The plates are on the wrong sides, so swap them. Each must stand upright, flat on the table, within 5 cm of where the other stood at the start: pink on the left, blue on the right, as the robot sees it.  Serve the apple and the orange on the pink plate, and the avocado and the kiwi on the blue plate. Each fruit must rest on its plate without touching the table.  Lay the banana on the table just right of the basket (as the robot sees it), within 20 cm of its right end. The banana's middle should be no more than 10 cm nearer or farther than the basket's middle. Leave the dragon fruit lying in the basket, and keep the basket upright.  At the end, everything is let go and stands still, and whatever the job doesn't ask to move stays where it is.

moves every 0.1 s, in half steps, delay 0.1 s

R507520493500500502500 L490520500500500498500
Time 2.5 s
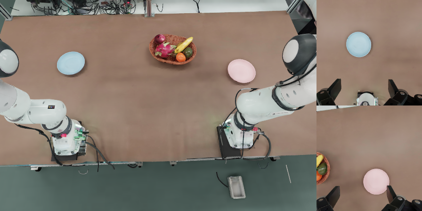C569 R632662460502599510600499493085e622610335 L365655436494599491600506507085e359610326

R516538488499498506500 L480540501501500494500
R530572479498498512493 L461578502502502488494
R542596468499496516493 L448606498503504482494
R550620457501496520489 L435632491504504478489
R551630448502496525495 L430644482506504477495
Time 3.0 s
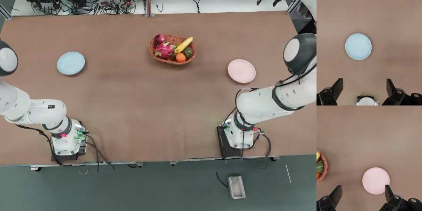C569 R638675458497600507600503494078e623610334 L357669439500600492600501507079e358610326

R550636441502496525490 L429650476506504475490
R549636437502496527495 L431648475508504475495
R546634439504496525490 L435646475508504475490
R546632443504496525495 L436644479508504475495
R547634447504496525490 L437644486508504473490
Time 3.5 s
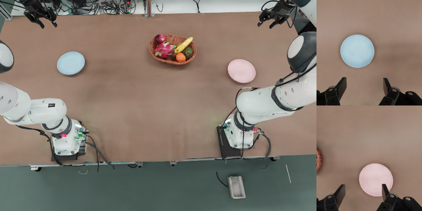C569 R650703448482598504598518497064e626610334 L341699438514599494599486505064e354611327

R548636451502496525494 L434648493506504473495
R553640458500496524490 L433652501506504475490
R555644462498496524494 L430654505506502477495
R558646465498496522488 L432654509506502477490
R560646467498496522493 L432652509504504476495
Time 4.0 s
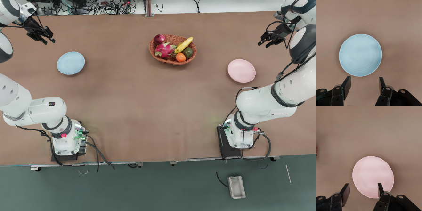C569 R660730437466594502594534500053e630612343 L327728436530595497595470503053e348614337

R560646467498496522484 L429650511504504474485
R562644468498496522491 L427648514506504475489
R559630473499496520492 L428636521506504477490
R558618481499498518500 L431624525505504481500
R546592491500498514500 L445596527505502485500
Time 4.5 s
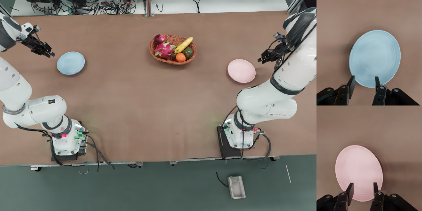C569 R670757428454589499589546501037e637619361 L313756434543590498590457501038e339623355

R535568498500498512500 L461572530506502487500
R519534507500498510500 L481536527506502491500
R508508513503500509500 L496510524505502493500
R499492516505500507500 L505492519505502493500
R495486515505500505500 L508484515505502495500
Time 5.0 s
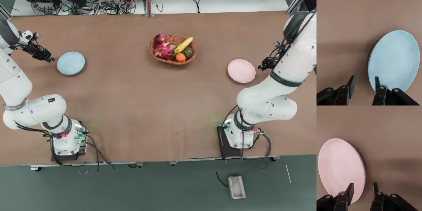C569 R675767426451587497587549501037e642625371 L307767436546589498589454501038e333632364

R496486513505500505500 L506486513505502495500
R494488511505502505500 L507488509505502495500
R494488511503502505500 L507488509505502495500
R494488511503502505500 L507488507503502494500
R494488509503502505500 L507488507503500494500
R494488509503502505500 L507488507503500494500
R494488509503502505500 L507488507503500494500
R494488509503502505500 L507488507503500494500
R494488509503502505500 L507488507503500494500
R494490509503502505500 L507490507503500494500
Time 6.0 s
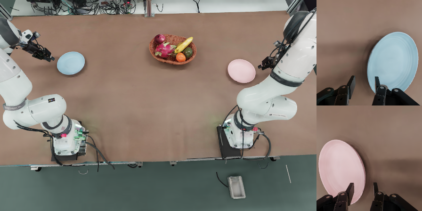C569 R675767427451587497587549501037e642626371 L308766437547588499588453501038e333632364

R497492506 L505492505
R497494504 L502496502
R498496502
R498496502
R498496502
R498496500
hold
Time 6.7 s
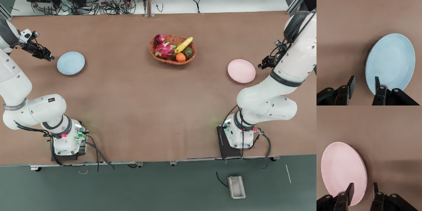C569 R675766428450586498586550501037e642626371 L308766438549587499587451500038e332632364

hold
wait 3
R490512500 L508516501
R482528499 L516532501
R476546498 L524548500
R473560494 L527562498
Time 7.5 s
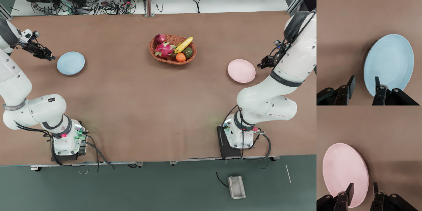C569 R672767428448585499585552502037e643626372 L310767438550587499587450500038e332633365

R479568491 L525564496
R483568491 L521560493
R487562492499500496485 L518552491501500504486
R491554492499500496485 L515544492501500504486
R497542493499500496486 L510530491501500506487
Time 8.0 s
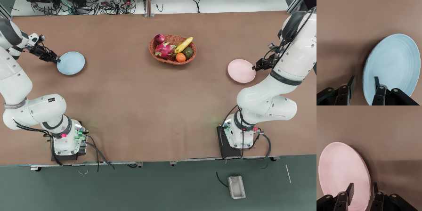C569 R667775428447585499585553502023e643628374 L314776439551586499586449499023e332636368

R503530492 L506520491
R507524493 L504512490
R509520495 L502510490
R509520495 L502510490
R507520495499500494500 L502510490
R507520495499500494500 L502510490
R507520495 L504510490
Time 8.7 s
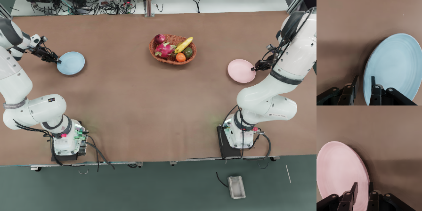C569 R666776428447585499585553502023e643629376 L315778439550587500587450499023e332637369

R507518495499500494477 L504508490499500504477
R507518493499500494477 L505502493500500502477
R503518492499500496478 L503500496500500502479
R501516492498500498493 L503498496500500502493
R503516494 L501500496
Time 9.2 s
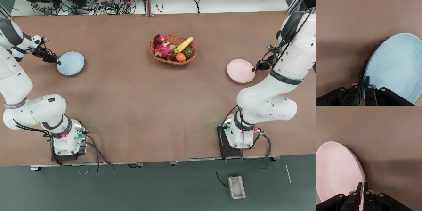C569 R667777428448585499585552502004e643629376 L315779438549587500587451499003e332637369

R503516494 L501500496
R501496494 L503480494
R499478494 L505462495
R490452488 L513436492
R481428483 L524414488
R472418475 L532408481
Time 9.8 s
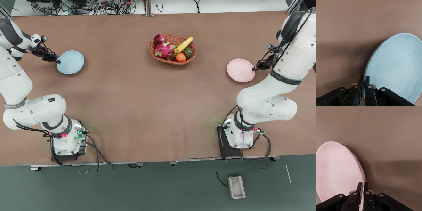C569 R667774429448586501586552503004e642627373 L316774440549587501587451498003e333634367

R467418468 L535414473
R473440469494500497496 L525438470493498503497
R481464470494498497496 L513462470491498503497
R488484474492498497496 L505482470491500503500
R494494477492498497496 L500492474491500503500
